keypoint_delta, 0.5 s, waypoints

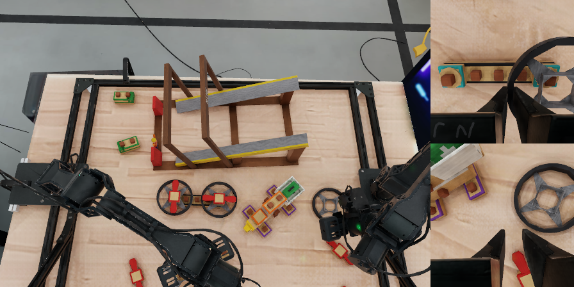R 320 941 185, -34 90 28, 93 27 26, 17. L -40 953 74, 0 100 0, -90 0 -44, 5. Camera 1029, 1 92 40, 100 -1 0

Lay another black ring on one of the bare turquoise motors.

R522536498588502565602482537 L499501500505500503495500498
